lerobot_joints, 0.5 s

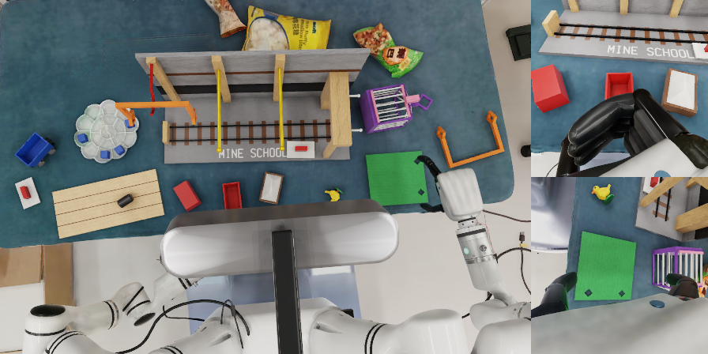R joints 3 -63 -2 -95 -93 86 -11, 292 -376 149, 34 39 -85, 91 8 40, 105, tips -2 71 141, -9 166 143, -18 70 92, -34 75 80, -51 77 69. L joints -17 -101 -3 -81 129 51 92, 269 78 51, 77 1 -64, 1 -100 1, 58, tips 0 89 129, 16 139 147, 20 69 88, 37 74 78, 53 78 69. Camera 193 3 1127, 15 -1 -99, -10 -100 0
{"right_j1.pos": 2.7, "right_j2.pos": -63.4, "right_j3.pos": -2.3, "right_j4.pos": -95.4, "right_j5.pos": -93.2, "right_j6.pos": 85.9, "right_j7.pos": -10.6, "right_grip.pos": 100, "right_thumb_x.pos": -2.1, "right_thumb_y.pos": 70.9, "right_thumb_z.pos": 140.7, "right_index_x.pos": -9.3, "right_index_y.pos": 166.2, "right_index_z.pos": 143.4, "right_middle_x.pos": -17.9, "right_middle_y.pos": 69.6, "right_middle_z.pos": 92.3, "right_ring_x.pos": -34.3, "right_ring_y.pos": 74.5, "right_ring_z.pos": 80.4, "right_little_x.pos": -50.5, "right_little_y.pos": 76.9, "right_little_z.pos": 69.1, "left_j1.pos": -17.4, "left_j2.pos": -101.4, "left_j3.pos": -3.4, "left_j4.pos": -81.0, "left_j5.pos": 129.3, "left_j6.pos": 50.9, "left_j7.pos": 92.1, "left_grip.pos": 56, "left_thumb_x.pos": 0.5, "left_thumb_y.pos": 88.7, "left_thumb_z.pos": 128.5, "left_index_x.pos": 16.2, "left_index_y.pos": 139.3, "left_index_z.pos": 147.3, "left_middle_x.pos": 20.5, "left_middle_y.pos": 68.8, "left_middle_z.pos": 87.6, "left_ring_x.pos": 37.1, "left_ring_y.pos": 73.8, "left_ring_z.pos": 77.8, "left_little_x.pos": 53.2, "left_little_y.pos": 77.6, "left_little_z.pos": 69.3}

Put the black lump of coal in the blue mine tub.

{"right_j1.pos": 2.7, "right_j2.pos": -63.4, "right_j3.pos": -2.3, "right_j4.pos": -95.4, "right_j5.pos": -93.2, "right_j6.pos": 85.9, "right_j7.pos": -10.6, "right_grip.pos": 100, "right_thumb_x.pos": -2.1, "right_thumb_y.pos": 70.9, "right_thumb_z.pos": 140.7, "right_index_x.pos": -9.3, "right_index_y.pos": 166.2, "right_index_z.pos": 143.4, "right_middle_x.pos": -17.9, "right_middle_y.pos": 69.6, "right_middle_z.pos": 92.3, "right_ring_x.pos": -34.3, "right_ring_y.pos": 74.5, "right_ring_z.pos": 80.4, "right_little_x.pos": -50.5, "right_little_y.pos": 76.9, "right_little_z.pos": 69.1, "left_j1.pos": -13.5, "left_j2.pos": -95.0, "left_j3.pos": -3.1, "left_j4.pos": -84.2, "left_j5.pos": 128.6, "left_j6.pos": 54.0, "left_j7.pos": 91.3, "left_grip.pos": 63, "left_thumb_x.pos": 0.3, "left_thumb_y.pos": 89.5, "left_thumb_z.pos": 127.8, "left_index_x.pos": 16.2, "left_index_y.pos": 139.2, "left_index_z.pos": 147.3, "left_middle_x.pos": 20.5, "left_middle_y.pos": 68.8, "left_middle_z.pos": 87.6, "left_ring_x.pos": 37.1, "left_ring_y.pos": 73.8, "left_ring_z.pos": 77.8, "left_little_x.pos": 53.2, "left_little_y.pos": 77.6, "left_little_z.pos": 69.3}
